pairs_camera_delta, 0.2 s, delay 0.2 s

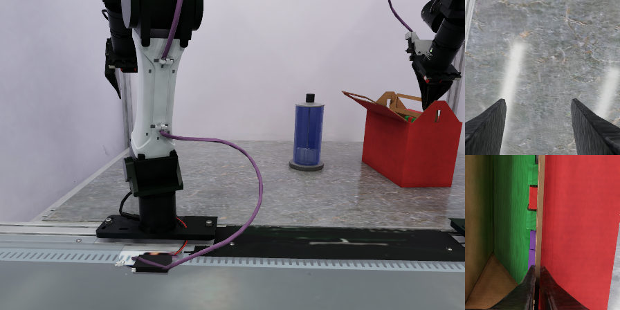R 468 -124 849, -4 68 73, 100 -1 6, 2. L -236 -148 809, -14 58 80, 98 -5 21, 44. Camera 300, 0 -96 -26

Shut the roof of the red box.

R: position x=-2 y=-1 z=-1 rotation rx=+0.1 ry=-0.2 rz=+0.6 grip=-2 | L: rotation rx=+0.0 ry=+0.0 rz=-0.1 grip=+1
